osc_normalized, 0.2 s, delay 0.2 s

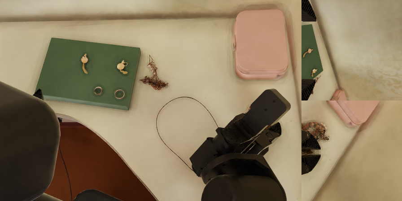R 390 -253 19, 60 -35 -72, -50 -87 0, 10. L 257 225 190, 94 -15 -30, -15 -99 2, 105. Camera 68 -185 870, 31 22 -93, 38 -92 -9

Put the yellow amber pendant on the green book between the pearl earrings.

[0.009, -0.008, 0.026, 0.000, 0.000, 0.000, 0.94, 0.000, 0.000, 0.000, 0.000, 0.000, 0.000, -1.00]
